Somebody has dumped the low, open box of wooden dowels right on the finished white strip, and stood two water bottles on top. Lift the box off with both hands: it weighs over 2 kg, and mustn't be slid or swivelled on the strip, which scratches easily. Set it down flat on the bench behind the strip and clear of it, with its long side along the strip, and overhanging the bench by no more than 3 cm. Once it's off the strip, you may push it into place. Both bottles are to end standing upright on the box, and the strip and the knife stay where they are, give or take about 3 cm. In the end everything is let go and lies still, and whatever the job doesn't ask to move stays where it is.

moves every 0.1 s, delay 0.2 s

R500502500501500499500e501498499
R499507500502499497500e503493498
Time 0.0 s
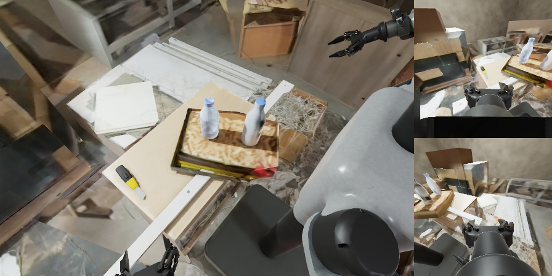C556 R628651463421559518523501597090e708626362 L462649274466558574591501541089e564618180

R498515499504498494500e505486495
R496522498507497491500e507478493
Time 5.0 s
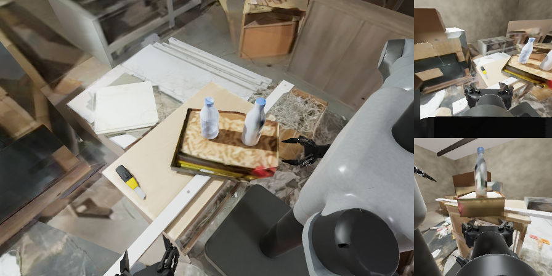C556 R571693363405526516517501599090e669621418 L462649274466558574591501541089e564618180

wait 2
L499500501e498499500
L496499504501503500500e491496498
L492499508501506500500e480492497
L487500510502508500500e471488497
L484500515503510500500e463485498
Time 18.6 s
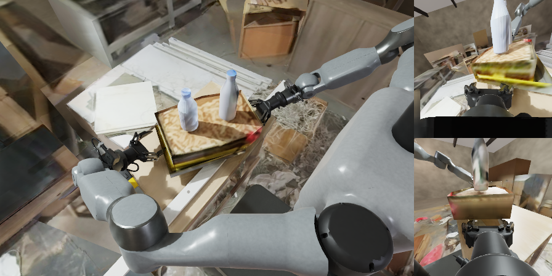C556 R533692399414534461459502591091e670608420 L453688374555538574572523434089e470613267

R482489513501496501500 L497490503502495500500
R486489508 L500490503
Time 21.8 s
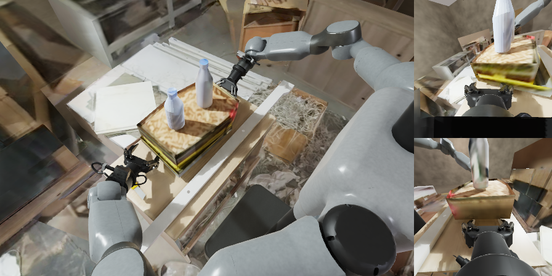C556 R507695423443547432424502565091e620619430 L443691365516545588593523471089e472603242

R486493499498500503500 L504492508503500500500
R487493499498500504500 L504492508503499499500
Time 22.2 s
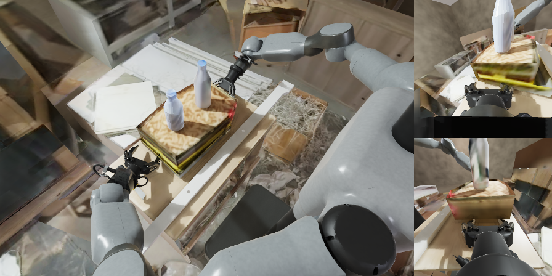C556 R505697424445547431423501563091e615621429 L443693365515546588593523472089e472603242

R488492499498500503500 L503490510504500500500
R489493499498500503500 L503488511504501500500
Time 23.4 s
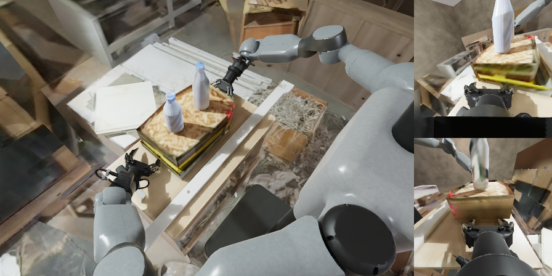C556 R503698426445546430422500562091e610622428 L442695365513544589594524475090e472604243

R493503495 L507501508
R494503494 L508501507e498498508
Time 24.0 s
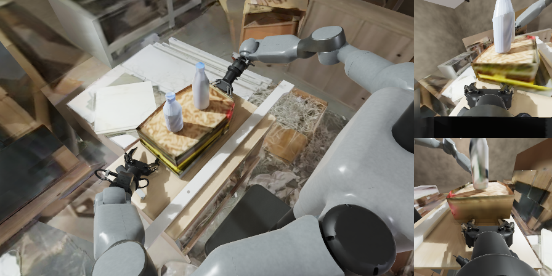C556 R503698426444545430422500563092e610623428 L441695365513543590594524475090e471603244

R494502494 L510501505
R494502494 L510501505
R494502494 L509500506
R494502494 L509500506
R494502494 L510501505
R494502494 L510501505
R494502494 L509500506
R494502494 L509500506
R496504496 L508502504
R497506497 L507504503
R499507499 L505505500
R501509501 L503507498
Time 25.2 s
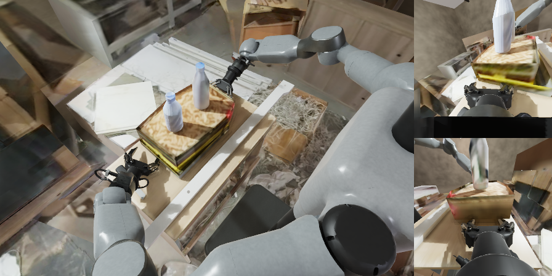C556 R503698426444545430422500562092e609623428 L441695365513542590594524475090e471603245

R503509503 L501507496
R504508505 L499506494
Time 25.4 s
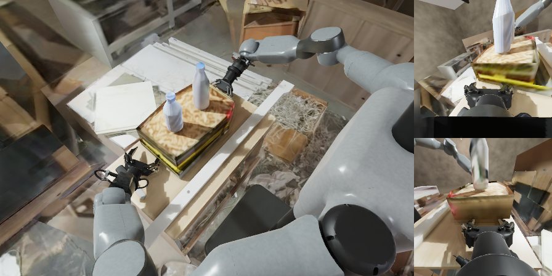C556 R503698426444544430422499562092e609624427 L441695366514541590594524475090e471604245

R506508507 L498506492
R508509509 L496506491
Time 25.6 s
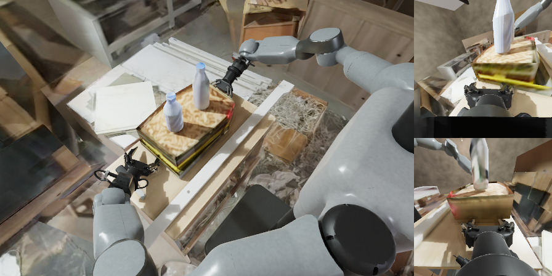C556 R503698426444543429421499562092e608624427 L441695365514541590594524474090e471604245

R509508510 L495506490
R510508510 L493506489
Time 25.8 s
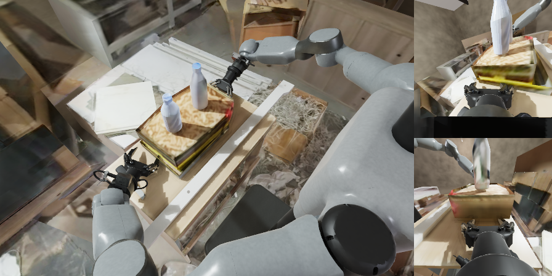C556 R503698427444543429422499562092e608624427 L441695365515541590593524474090e471604245

R511509510 L493506489
R511509510 L493506489
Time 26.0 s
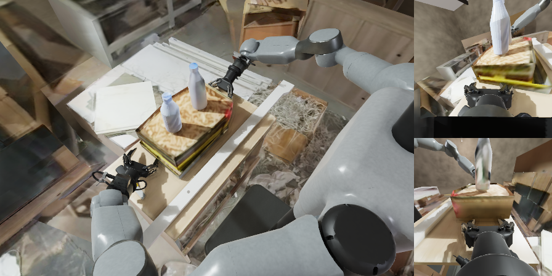C556 R504698428444543429422499562091e608624427 L440695364515541590593524474090e471604245

R510509509 L493506489
R510509509500503499500 L493506489
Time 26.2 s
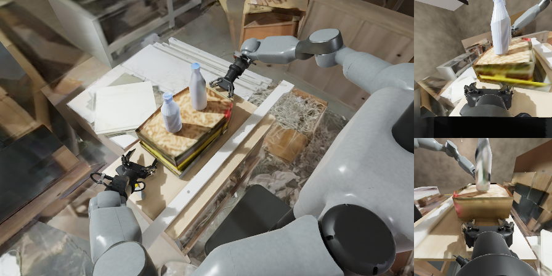C556 R505698429444543429422499562091e608625427 L439695363515541590593524474090e471604245

R511509509500504498500 L493504489
R512508510500504498500 L493503489
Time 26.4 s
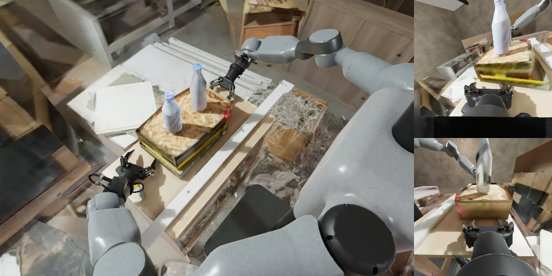C556 R506698430443543430422499562091e609625427 L438695362515541590593524474090e471604244

R513507511500504498500 L493499489
R513506511500505498500 L493495490
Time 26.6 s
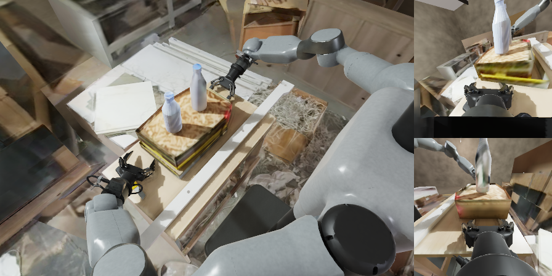C556 R507698431442543431423499564091e610624427 L437695360515541590593524474090e472604244

R513500510500505498500 L493491492
R512495509500504498500 L495489494
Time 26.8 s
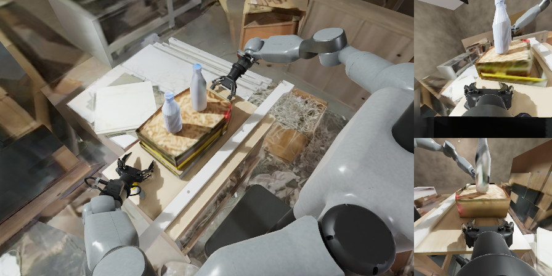C556 R508698433440543433425499566091e613623428 L436694358515542590593524474090e472604242

R510490510499503499500e512487505 L497488495
R507489508e509487504 L498489495
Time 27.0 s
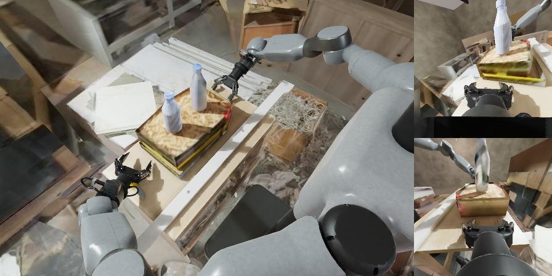C556 R510697434439544434426499568091e616622429 L435692357515542590593524474090e472602241

R507490507500502499500 L498489496
R505488506 L498489496
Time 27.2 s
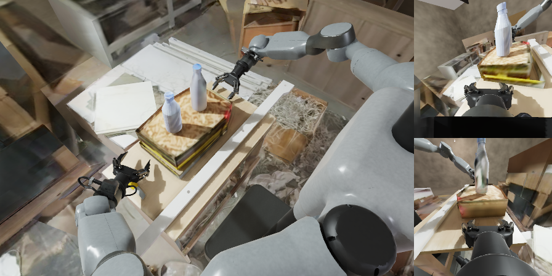C556 R511694435438543434427500568091e618619430 L434689357514542590594524474090e472601240

R506488507500503499500 L498489496
R505488507 L498489496
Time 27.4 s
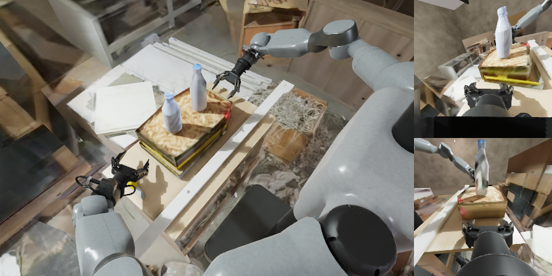C556 R511691435438543435427500569091e620617430 L434686356514542590594524474090e473600238

R505493505 L499493497
R504493505 L499493498
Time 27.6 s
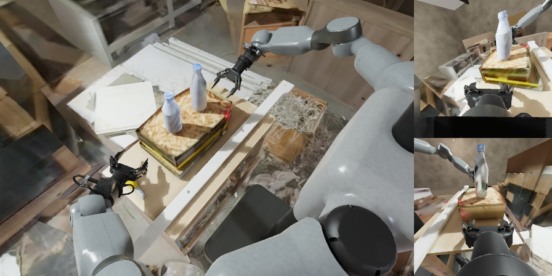C556 R512688436437544435428500570091e622616431 L434684356514542590594524474090e473599237

R504492504 L500492497
R504488505500503500500 L498489497e503501490
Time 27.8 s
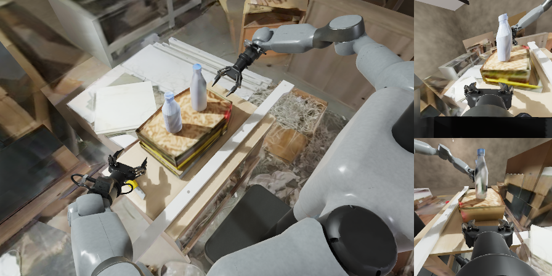C556 R512687436437544435428500570091e623614431 L434682356515542590594523474090e473599237

R505488505 L499489497e503501490
R506488505 L499489497
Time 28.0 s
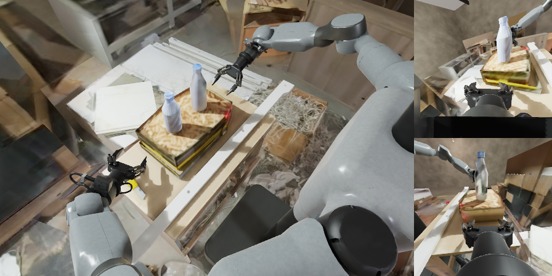C556 R512685436437544436429499570091e624613431 L433680356514542590594524474090e474598236

R504494505 L500494497
R503500504 L499498498
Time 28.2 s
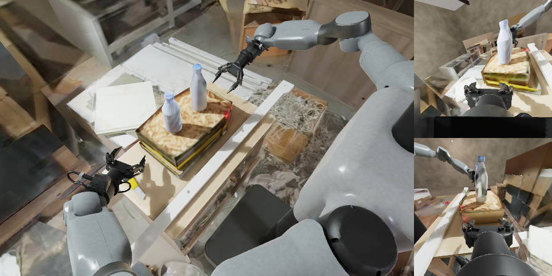C556 R512681437436544437429499571091e626611432 L433677355515542590594523474090e474598234

R503503503 L500502497
R503503503 L500503497
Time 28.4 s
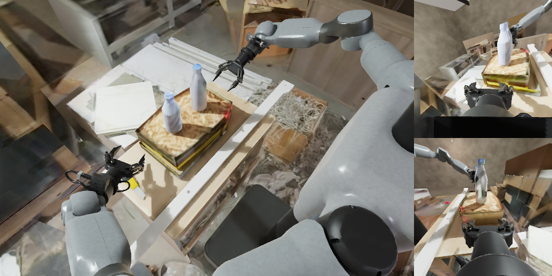C556 R512680437436544437429499571091e627611432 L433676356514542590594524474090e475598233

R503503503 L500503497
R503504503 L500502498
R502504503 L500502498
R502504503 L499502497
R502504503 L499502497
R502504503 L499502497
R502504503 L499502497
R502503502 L499502498
R502502501 L500502499
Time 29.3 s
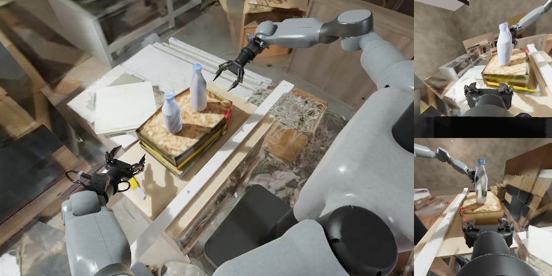C556 R513680437436544437430499571091e627611432 L433677355514542590594524474090e475598233

hold
hold
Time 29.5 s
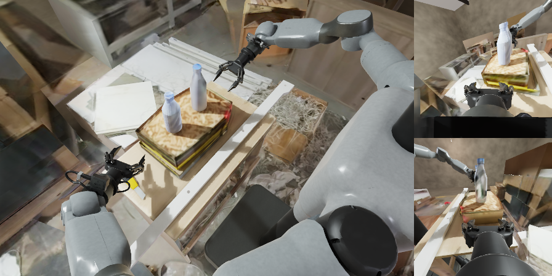C556 R513681437436544437430500571091e627611432 L433677355514542590594524474090e475598233

hold
hold
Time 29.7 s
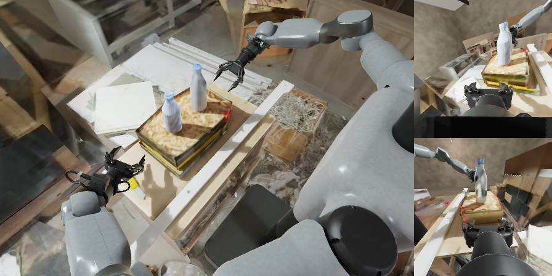C556 R513681437436544437430500571091e627611432 L433677355514542590594524474090e475598233

hold
hold
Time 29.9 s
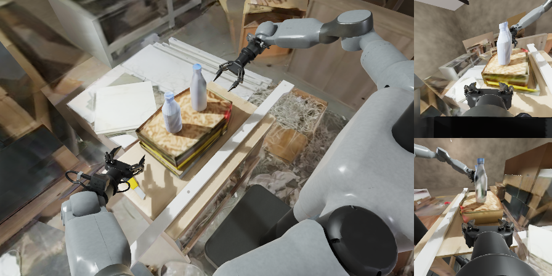C556 R513681437436544437430500571091e627611432 L433677355514542589594524474090e475598233

hold
hold
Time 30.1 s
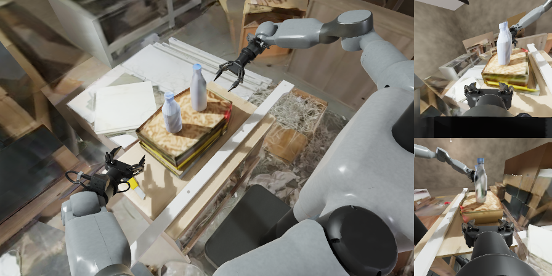C556 R513681438436544437430500571091e627611432 L433677355514542589594524474090e475598233

hold
hold
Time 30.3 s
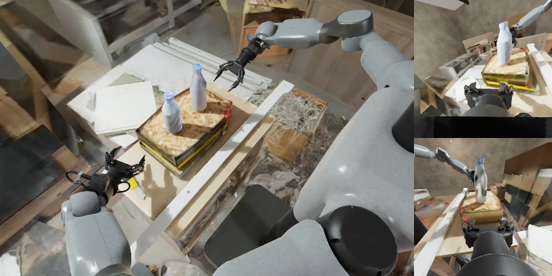C556 R513681438436544437430500571091e627611432 L433677355514542589594524474090e475598233

hold
hold
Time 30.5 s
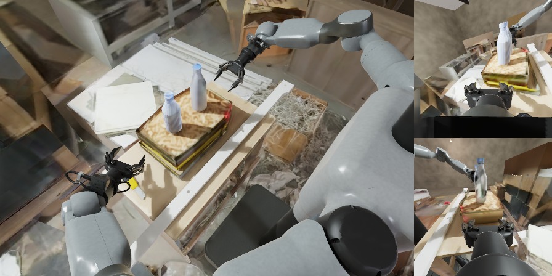C556 R513681438436544437430500571091e627611432 L433677355514542589594524474090e475598233

hold
hold
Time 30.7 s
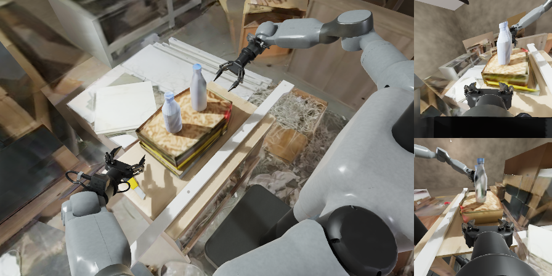C556 R513681438436544437430500571091e627611432 L433677355514542589594524474090e475598233

done
